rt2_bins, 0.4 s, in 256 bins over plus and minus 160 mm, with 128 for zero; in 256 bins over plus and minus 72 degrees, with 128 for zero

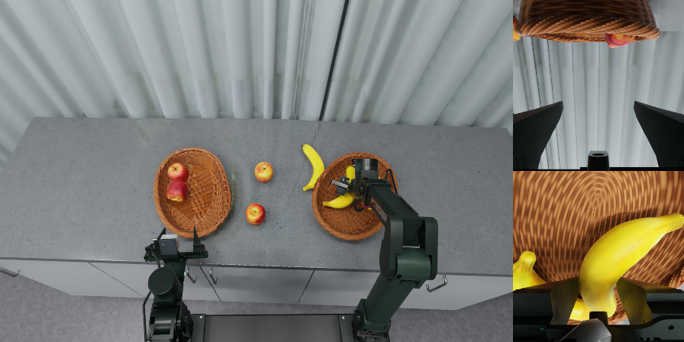R 421 -279 57, 48 -5 -88, 32 94 13, 44. L 243 261 146, 99 4 -11, -4 100 -1, 84. Camera -93 22 976, 55 2 -84, 0 -100 -2

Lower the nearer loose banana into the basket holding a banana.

0 128 128 114 128 128 128 79 128 128 128 128 128 128 0
